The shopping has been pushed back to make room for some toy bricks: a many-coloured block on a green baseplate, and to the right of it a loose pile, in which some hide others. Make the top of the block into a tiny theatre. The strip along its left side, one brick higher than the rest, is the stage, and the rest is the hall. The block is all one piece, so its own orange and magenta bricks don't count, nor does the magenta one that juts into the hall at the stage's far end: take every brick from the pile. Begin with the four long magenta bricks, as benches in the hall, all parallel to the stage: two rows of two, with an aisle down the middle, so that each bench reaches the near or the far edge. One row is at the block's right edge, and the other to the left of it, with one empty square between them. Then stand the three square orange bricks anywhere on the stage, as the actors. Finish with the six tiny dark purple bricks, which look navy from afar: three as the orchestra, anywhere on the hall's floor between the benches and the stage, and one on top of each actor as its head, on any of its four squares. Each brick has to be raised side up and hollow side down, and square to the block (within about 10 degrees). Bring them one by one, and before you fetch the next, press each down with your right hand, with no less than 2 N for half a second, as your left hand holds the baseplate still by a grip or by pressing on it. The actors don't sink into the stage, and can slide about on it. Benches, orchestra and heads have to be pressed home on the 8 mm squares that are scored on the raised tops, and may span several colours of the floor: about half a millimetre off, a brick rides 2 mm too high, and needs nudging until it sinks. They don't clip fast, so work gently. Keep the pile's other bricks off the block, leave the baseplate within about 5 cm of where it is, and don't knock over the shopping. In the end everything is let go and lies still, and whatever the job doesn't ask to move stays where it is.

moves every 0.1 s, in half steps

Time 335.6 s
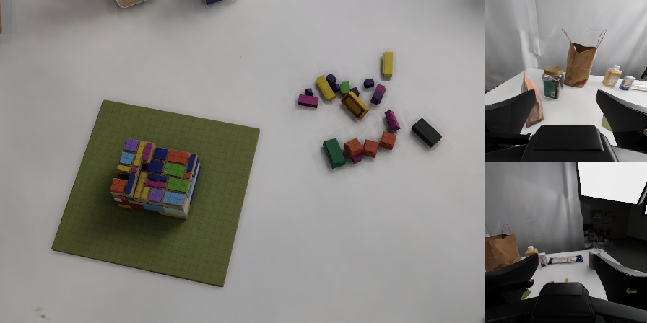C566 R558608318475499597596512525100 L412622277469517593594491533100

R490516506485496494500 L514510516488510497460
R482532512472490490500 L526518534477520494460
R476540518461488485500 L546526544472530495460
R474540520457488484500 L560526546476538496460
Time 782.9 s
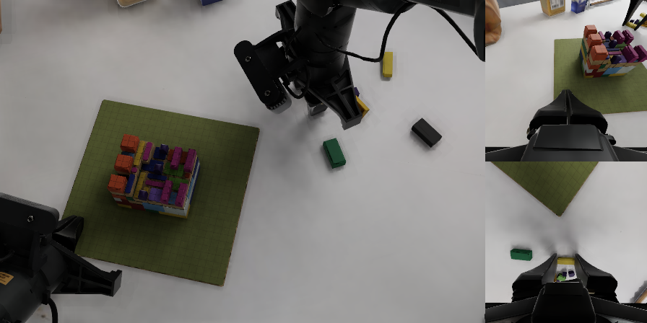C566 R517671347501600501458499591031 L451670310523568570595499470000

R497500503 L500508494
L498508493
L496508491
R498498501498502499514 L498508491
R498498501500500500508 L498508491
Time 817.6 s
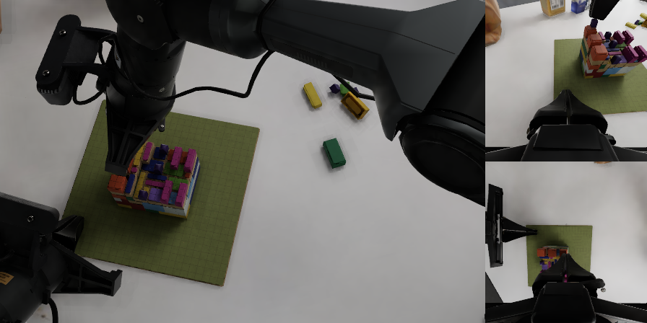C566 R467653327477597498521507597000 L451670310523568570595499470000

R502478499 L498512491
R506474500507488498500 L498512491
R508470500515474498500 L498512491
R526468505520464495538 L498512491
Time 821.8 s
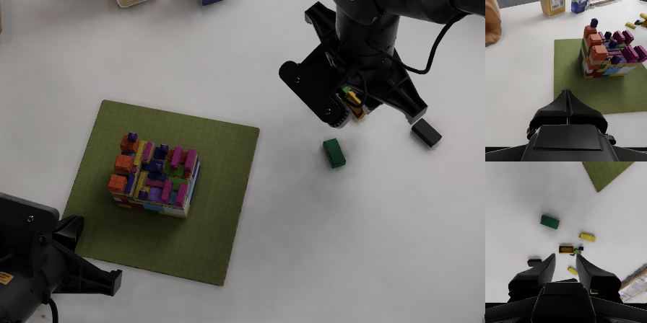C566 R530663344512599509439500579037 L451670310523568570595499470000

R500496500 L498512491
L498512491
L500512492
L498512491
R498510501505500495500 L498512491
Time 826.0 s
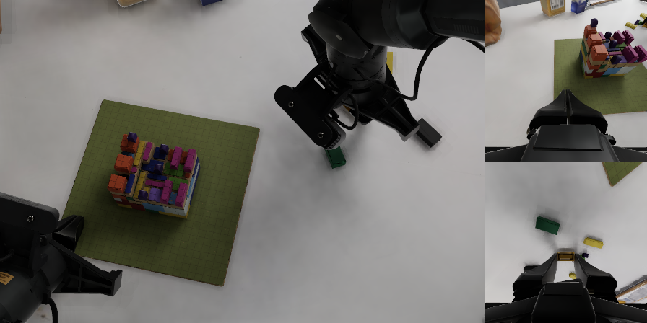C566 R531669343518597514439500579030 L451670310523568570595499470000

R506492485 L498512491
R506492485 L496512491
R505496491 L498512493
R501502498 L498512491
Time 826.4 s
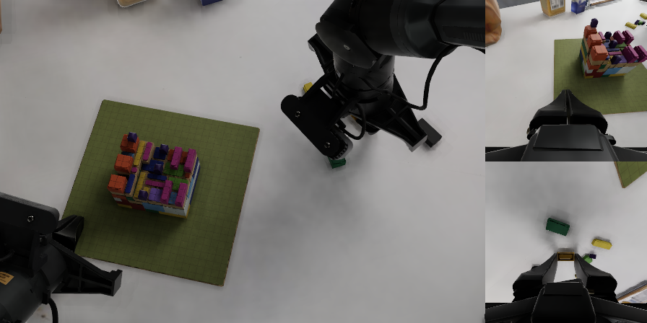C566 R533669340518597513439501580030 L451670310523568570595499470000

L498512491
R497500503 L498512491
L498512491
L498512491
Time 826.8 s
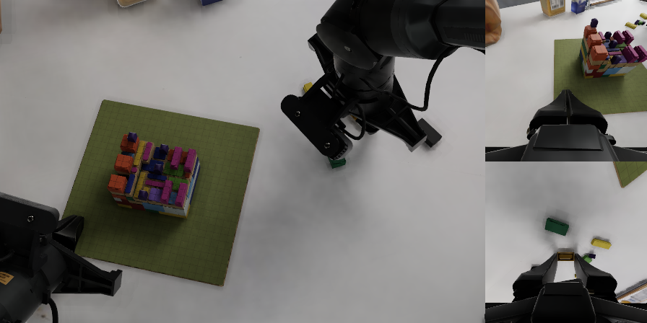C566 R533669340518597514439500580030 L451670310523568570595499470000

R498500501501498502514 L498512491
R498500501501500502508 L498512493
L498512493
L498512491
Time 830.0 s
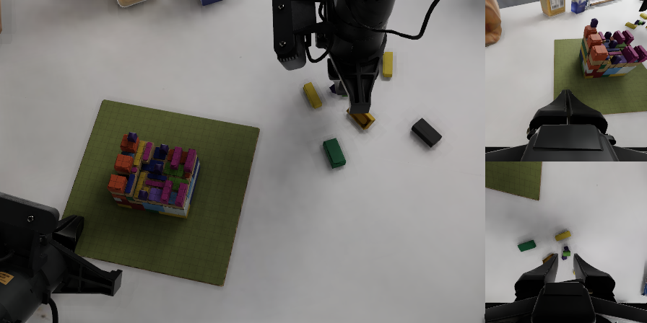C566 R526664349503600501501499600027 L451670310523568570595499470000

R499504504 L498512491
R499502504 L498512491
L498512491
L498512491
L498512491
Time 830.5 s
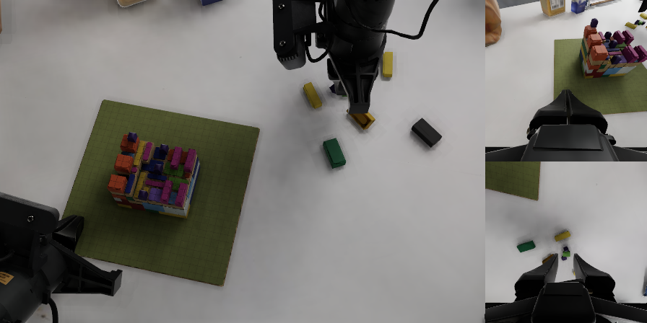C566 R526664349502600500502500600027 L451670310523568570595499470000

L498512491
L498512491
L496512491
L496512491
R498512499500498500500 L498512493
R496520499500496500500 L498512493
R496526499 L498512491
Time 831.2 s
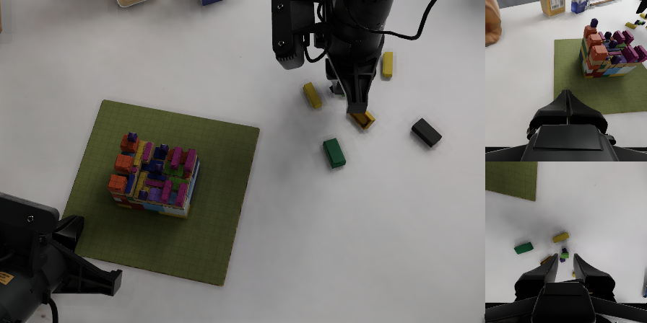C566 R526666350502600501502499600027 L451670310523568570595499470000

R497522495498494499500 L498512491
R498520491 L498512491
R501520490 L498512491
R500522492 L498512491
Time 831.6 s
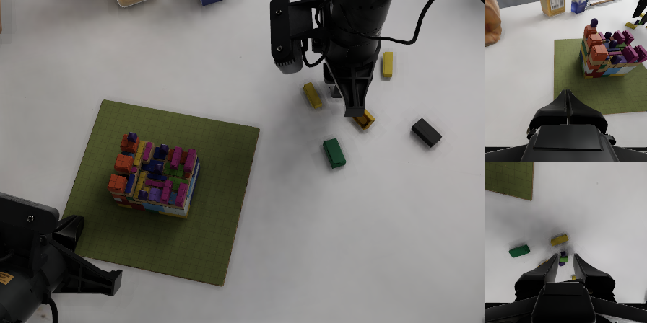C566 R525669350502600501501499600027 L451670310523568570595499470000

R500522492 L498512491
R500518492 L498512491
R501512490 L498512491
R501508490 L498512491
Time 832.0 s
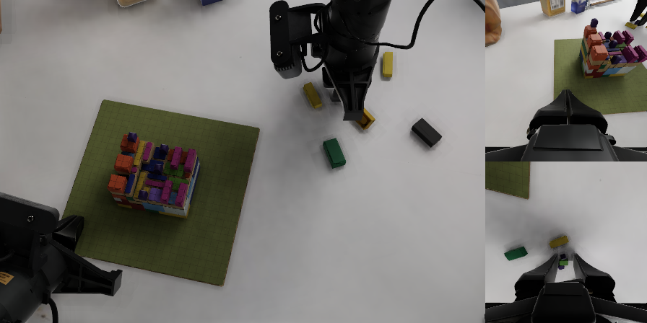C566 R525671350502600501501499600027 L451670310523568570595499470000

R501506490 L498512491
R501506490 L498512491
R501506490 L498512491
R500504492 L498512491
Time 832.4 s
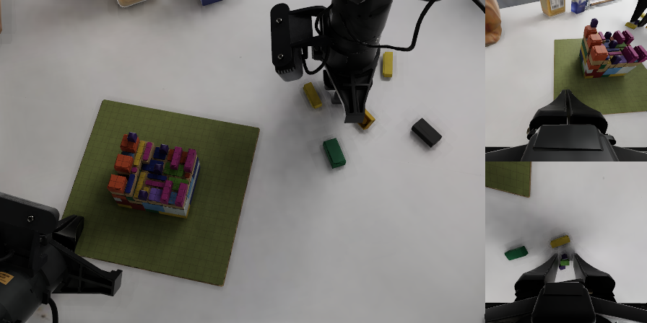C566 R526671350502600500500500600027 L451670310523568570595499470000

R499502496500498500481 L500512492
R499500498500500500481 L498512491
R501500498500500500491 L498512491
R501500498500500500495 L498512491
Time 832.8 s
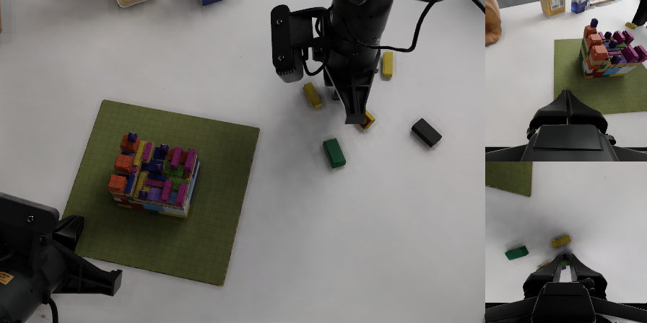C566 R526671349502600500500500600014 L451670310523568570595499470000

R500500500500500500495 L498512491
R500500500500500500495 L498512491
R501500498500500500504 L498512491
L500512492
L498512491
L498512491
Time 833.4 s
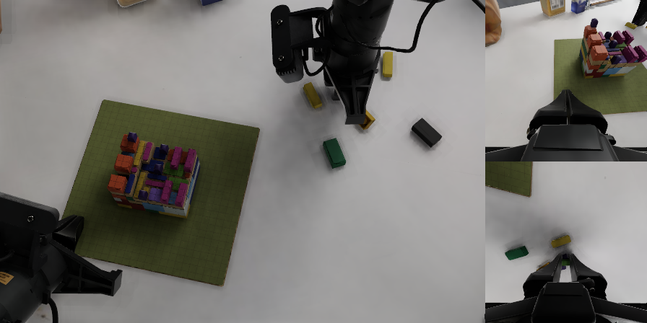C566 R526671349502600501500499600014 L451670310523568570595499470000

L498512491
L498512491
L498512491
L498512491
L498512491
L498512493
L498512493
L498512491
L496512491
R502494501 L496512491
R503488503 L498512491
R505484504 L498512491
R503478505 L498512491
R502474507 L498512491
R502472509 L498512493
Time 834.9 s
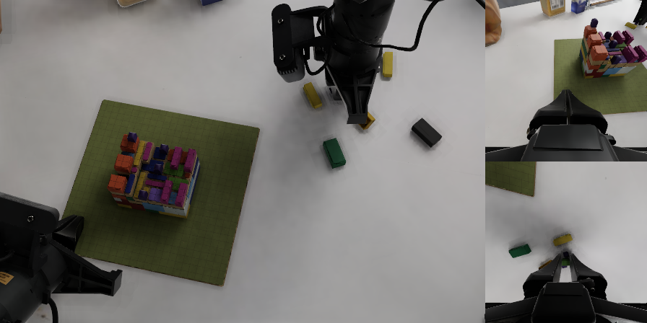C566 R526670349502600500500500600014 L451670310523568570595499470000

R501476513502516501500 L498512493
R502480517502532501500 L498512491
R501484519502546501500 L498512491
R502486521502550501500 L498512491
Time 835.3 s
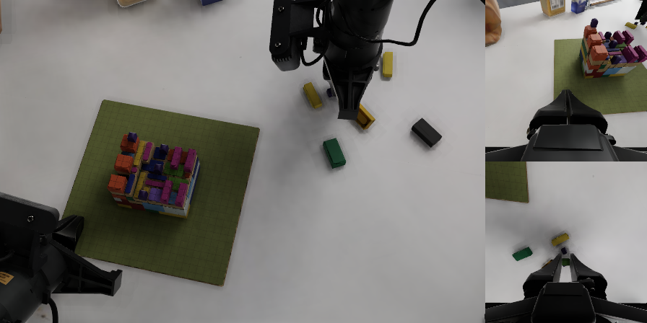C566 R526668349502600499515500599014 L451670310523568570595499470000

R504488522502550501500 L498512491
R507492521502550501500 L498512491
R507494519502552501500 L498512491
R507494519502552501500 L496512491
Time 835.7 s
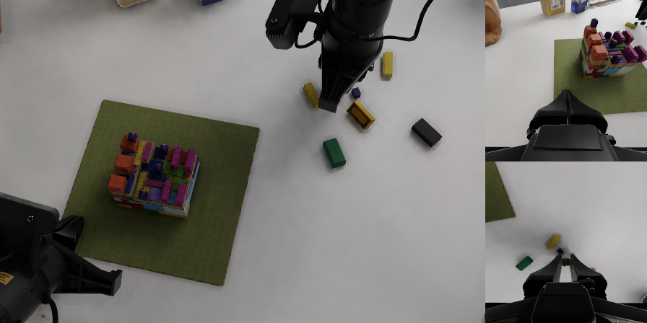C566 R526668350502600499538500593014 L451670310523568570595499470000

R507494521502552501500 L496512491
R507494521502550501500 L498512491
R507494521502550501500 L498512491
R507492521502550501500 L498512491
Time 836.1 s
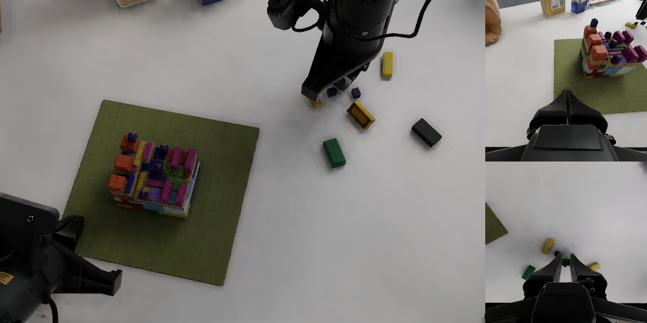C566 R526668352502600499564500577014 L451670310523568570595499470000

R509492521502552501500 L498512491
R509492521502552501500 L498512493
R509494521502552501500 L498512493
R509494521502550501500 L498512491
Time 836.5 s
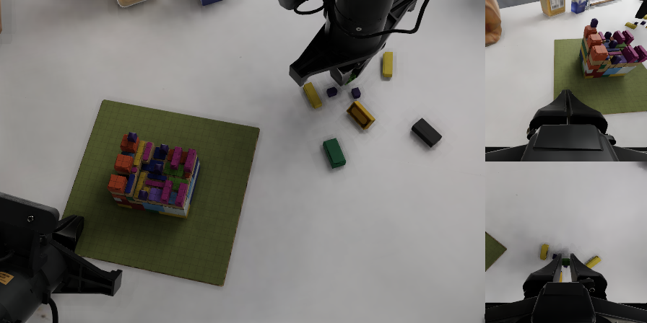C566 R526668353501600498582500557014 L451670310523568570595499470000

R507494521502550501500 L498512491
R507494521502550501500 L498512491
R507498521502536501500 L498512491
R505502518502520499500 L500512492
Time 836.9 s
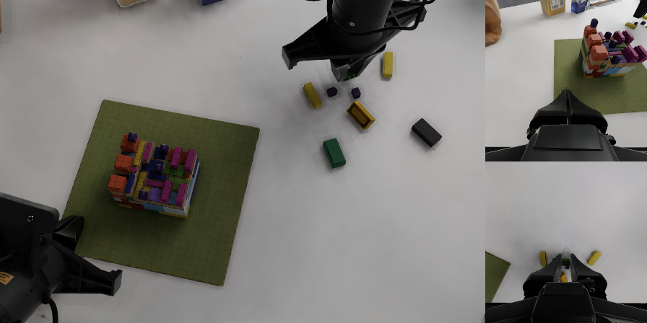C566 R526668354501600498593500536014 L451670310523568570595499470000

R506506516502508499500 L500512492
R504506516 L498512491
R504506516 L498512491
R505506514 L498512493
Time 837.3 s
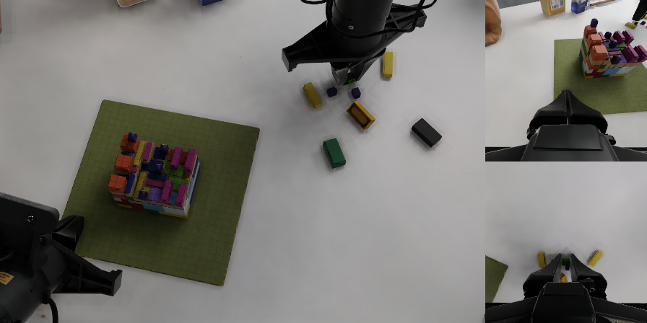C566 R527670354501600497594500534014 L451670310523568570595499470000

R504508516 L498512493
R504510516 L498512491
R505508514 L498512491
R505504514 L496512491
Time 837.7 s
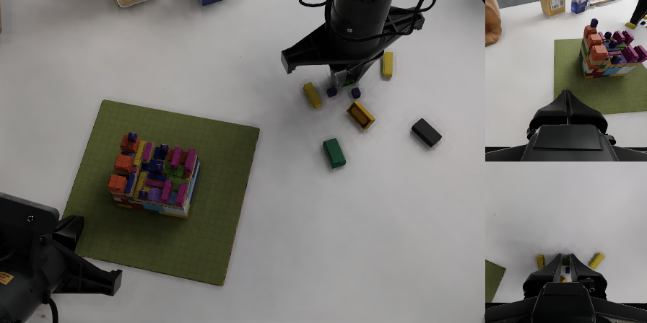C566 R527671354501600497594500534014 L451670310523568570595499470000

R505500514 L496512491
R505498514 L498512491
R505498514 L498512491
R505498514 L498512491
R505498512 L498512491
R503498511 L498512491
R502498509 L498512493
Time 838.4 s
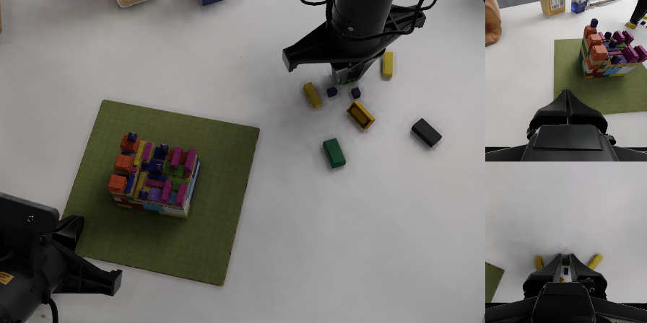C566 R527671355502600498594499534014 L451670310523568570595499470000

R501500504 L498512493
L498512493
L498512491
L498512491
L498512491
L498512491
L498512491
L498512491
R500500500500500500514 L498512491
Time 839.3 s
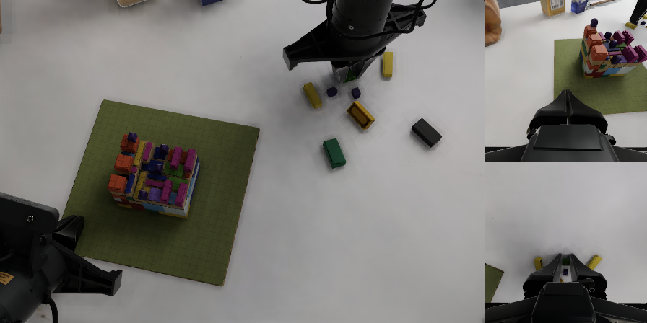C566 R527671356502600499594499534016 L451670310523568570595499470000

R500500500500500500508 L498512491
L498512491
L496512491
L496512491
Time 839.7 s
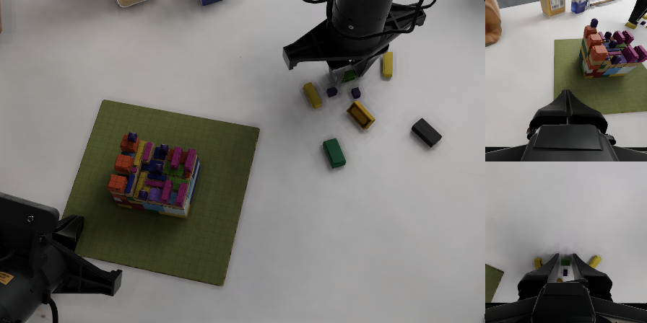C566 R527671356501600499594499534023 L451670310523568570595499470000

L498512491
L498512491
L498512491
L498512491
R501486498 L498512491
R501474496 L498512491
R499472498496514505500 L498512491
R496472499495530509500 L498512491
R494476498492542512500 L500512492
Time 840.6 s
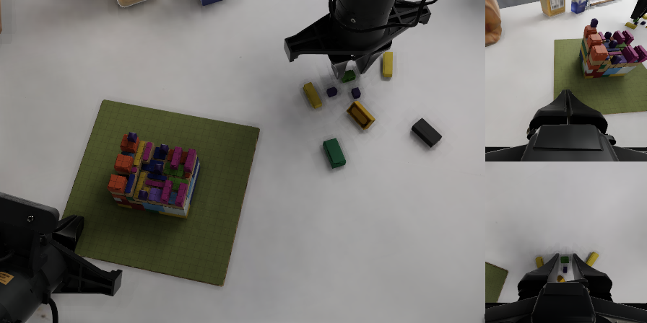C566 R528669356501600498596500529023 L451670310523568570595499470000

R493478496490548514500 L500512492
R491478493490548514500 L498512493
R489478493490548514500 L496512493
R489478493490548514500 L498512491
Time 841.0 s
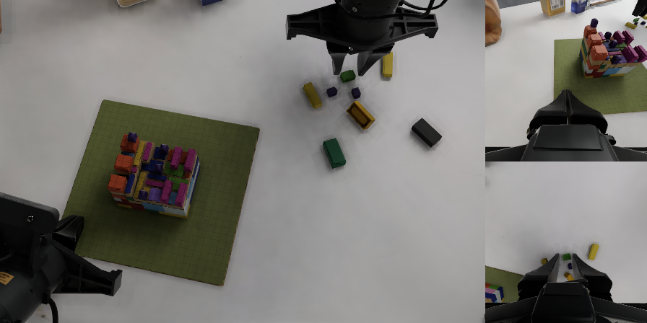C566 R527667355493600494600507500023 L451670310523568570595499470000

R490478491488548513500 L498512491
R489478489486546513500 L498512491
R489480489486546513500 L498512491
R487480488486546513500 L498512491
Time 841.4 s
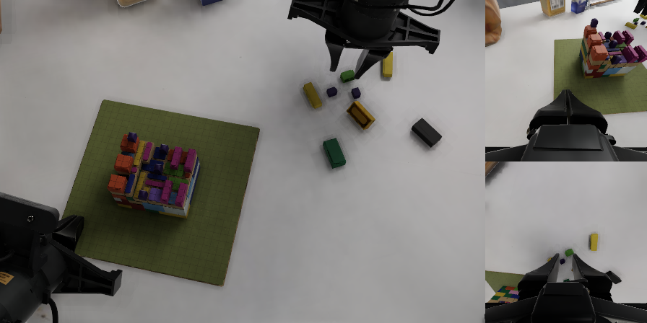C566 R526666355486598490596512474023 L451670310523568570595499470000

R487480488484546514500 L498512491
R488482484482546514500 L498512491
R488484482480546511500 L498512491
R488484482480546511500 L498512491
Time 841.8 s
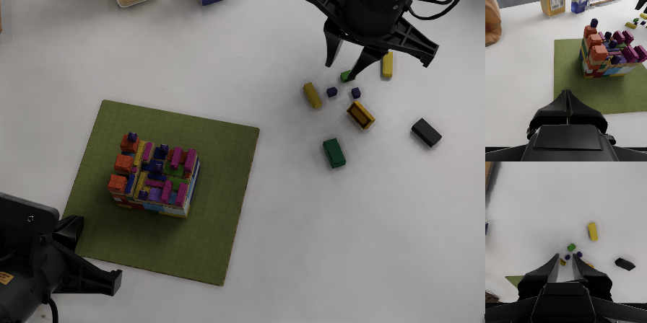C566 R524664354477597488585514450023 L451670310523568570595499470000

R488484482478546511500 L500512492
R490486483478544511500 L500512492
R490488483476544510500 L498512491
R490490483476544510500 L496512491
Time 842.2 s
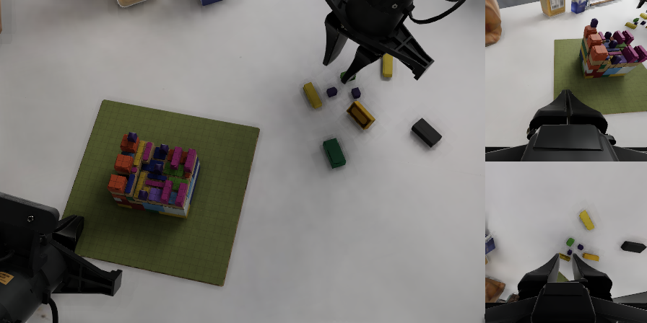C566 R524663353470594485570511429023 L451670310523568570595499470000

R490490483475544510500 L498512491
R490492483475544510500 L498512491
R490494483473542509500 L498512493
R490500483471540509500 L498512493
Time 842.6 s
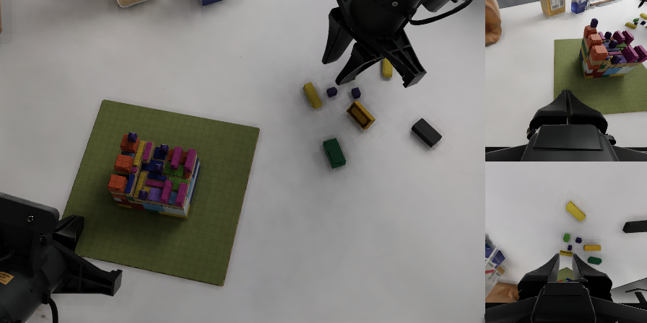C566 R523662352462591482550504414023 L451670310523568570595499470000

R490504483471538509500 L498512491
R492504485478526506500 L498512491
R495502488486514505500 L498512491
R495500488491506504500 L498512491
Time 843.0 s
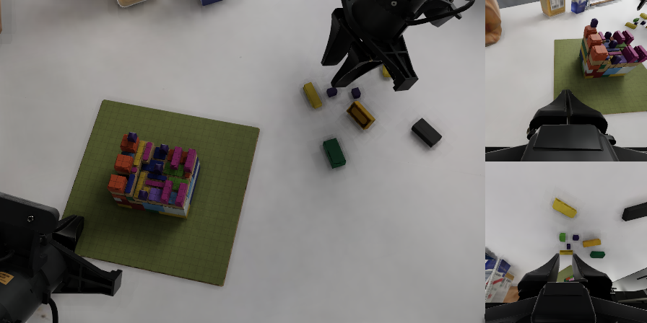C566 R522663351458588480538497407023 L451670310523568570595499470000

R495498488493502502500 L498512491
R495498488495500503500 L498512491
R495498488 L498512491
R496498491 L498512491
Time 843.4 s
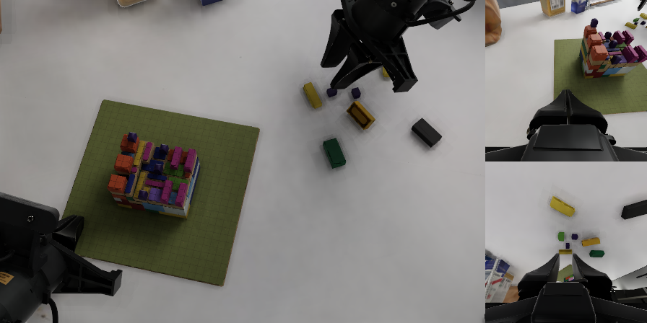C566 R522663351457588479537496407023 L451670310523568570595499470000

R498498493 L498512491
L498512493
L498512493
L500512492
L500512492
L498512491
L498512491
R499508502508500488492 L498512491
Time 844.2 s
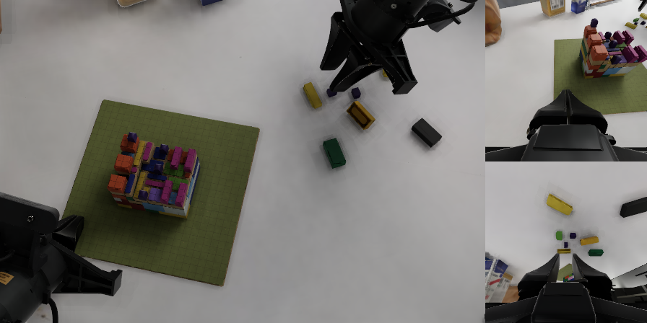C566 R522663350457587478537495407021 L451670310523568570595499470000

R499516502515500475492 L498512491
R501522504520502466500 L496512491
R502526507523500461500 L498512491
R506524510525502461500 L498512493
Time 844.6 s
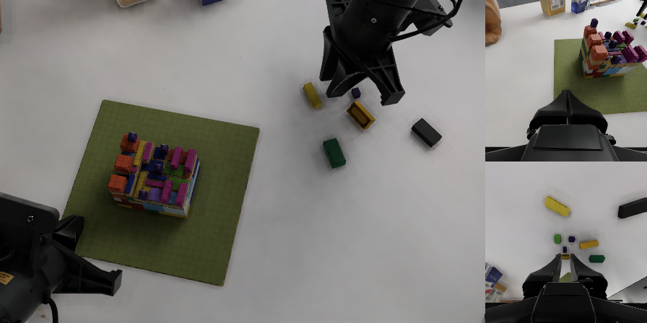C566 R522666349472595485536496407015 L451670310523568570595499470000

R505520512525502461500 L498512493
R505512512520500474500 L498512491
R501510511512500487500 L498512491
R499510510507498496500 L498512491
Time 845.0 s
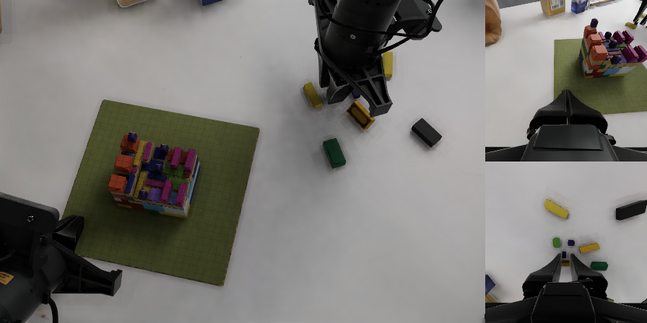C566 R522669349485598491536497407015 L451670310523568570595499470000

R499514510507500498500 L496512493
R500516508 L496512491
R500514508 L498512491
R500510506 L498512491
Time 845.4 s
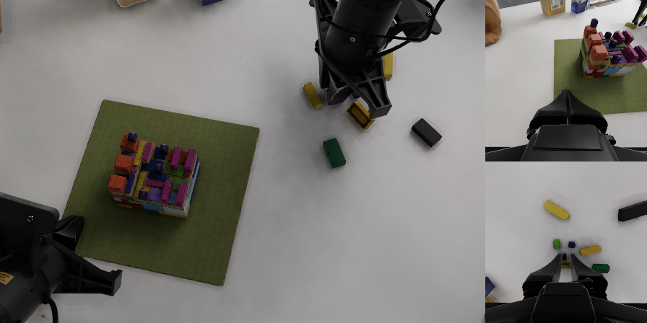C566 R522670349485599492535498406015 L451670310523568570595499470000

R500506506 L498512491
R500506506 L498512491
R500506506 L500512492
R500506506 L498512491
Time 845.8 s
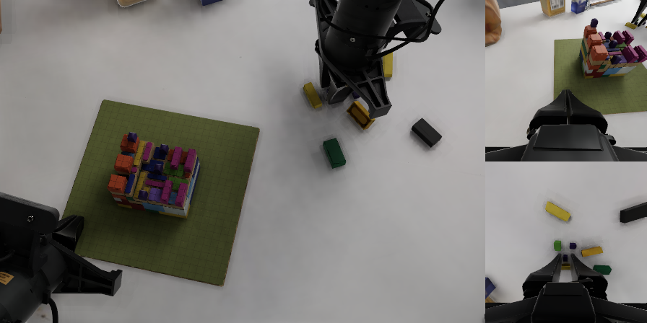C566 R523671350486599493535499406015 L451670310523568570595499470000

R499504504500498500484 L498512491
R499502502500498500484 L498512493
R500498500500498500494 L498512493
R498500501500500500494 L498512491
R499500502500500500494 L498512491
R499498502 L498512491
L496512491
L498512491
L498512491
L498512493
L498512493
L498512491
L498512491
L498512491
L498512491
L498512491
L496512491
L496512491
R500490500 L498512491
R502478499 L498512491
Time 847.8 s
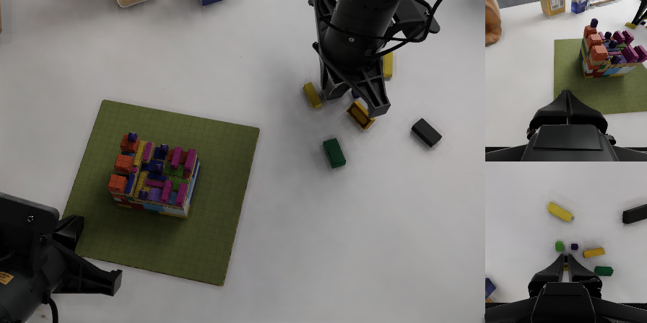C566 R522671350486599494536499407006 L451670310523568570595499470000

R500476500512490503494 L498512491
R500474500522478504494 L498512491
R496480499529470506494 L498512491
R493484502534466505494 L498512493
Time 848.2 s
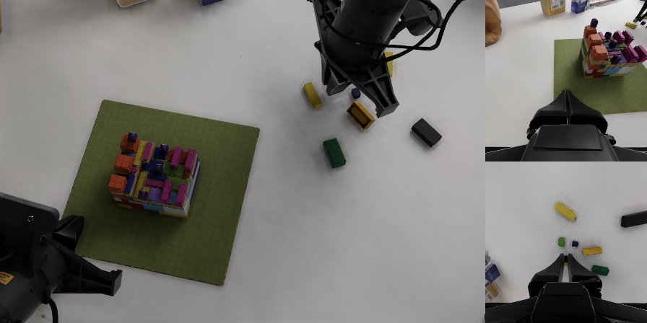C566 R522667350484599502545510411006 L451670310523568570595499470000

R491486502536464506494 L498512493
R491484502536464504494 L498512491
R489484503536464504494 L498512491
R487486503535464501494 L498512491
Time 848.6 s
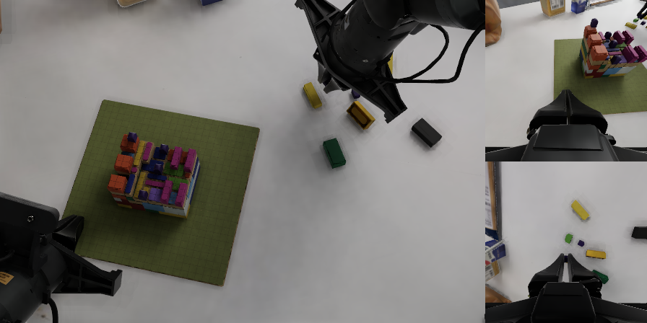C566 R521665350480596517560526425006 L451670310523568570595499470000

R487486503535464501494 L496512491
R485486502535464499494 L496512491
R482486503535464499494 L498512491
R481486503536464497494 L498512491
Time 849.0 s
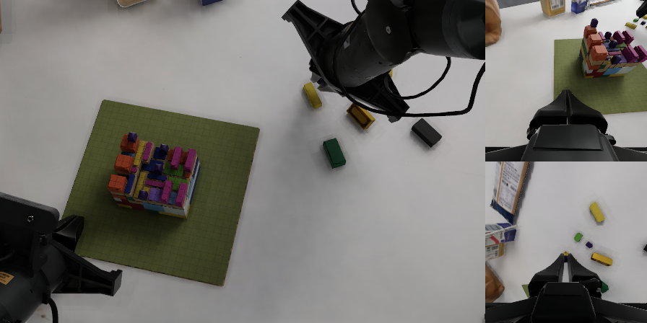C566 R518664350475592530573538444006 L451670310523568570595499470000

R481488503536462497494 L498512491
R481488503536462497494 L498512491
R479488502536464496494 L498512493
R477488502536466497494 L498512493
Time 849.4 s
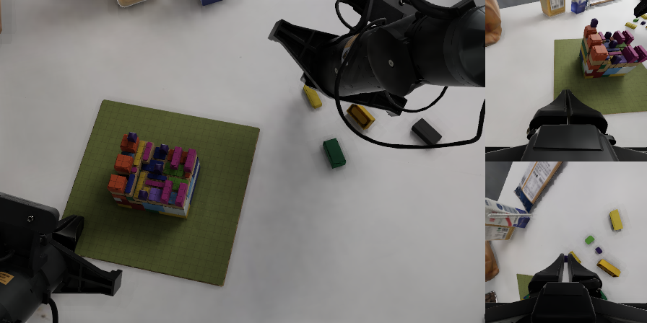C566 R515663350469586540583545468006 L451670310523568570595499470000

R475488501536468497494 L498512491
R477488502539464494494 L498512491
R475490501539464494494 L498512491
R475492501539466492494 L496512491
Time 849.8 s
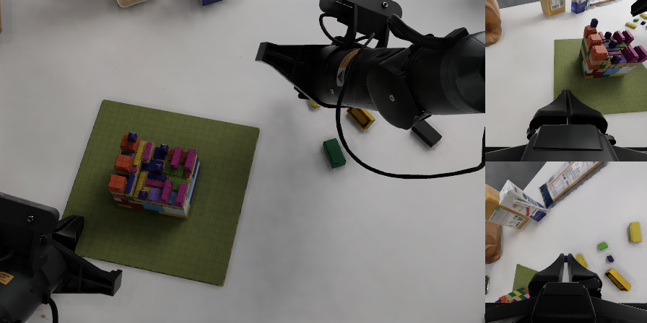C566 R511662351463578550588547493006 L451670310523568570595499470000

R475494501538466492494 L496512491
R477498500536468491494 L498512491
R477500500536470491494 L498512491
R477500500538468490494 L498512491
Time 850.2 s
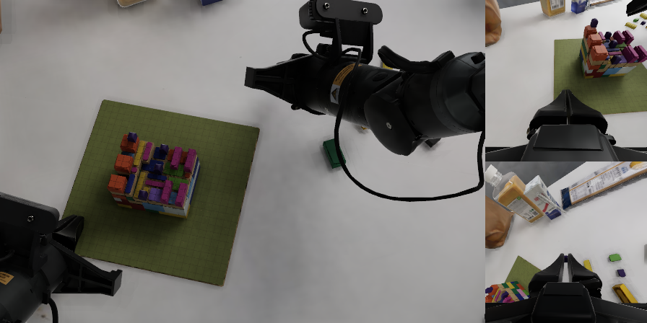C566 R507662351456569557589542518006 L451670310523568570595499470000

R475502499539468488494 L498512491
R477502500541470488494 L498512491
R478502498541470488494 L498512491
R480502499541472488494 L498512491
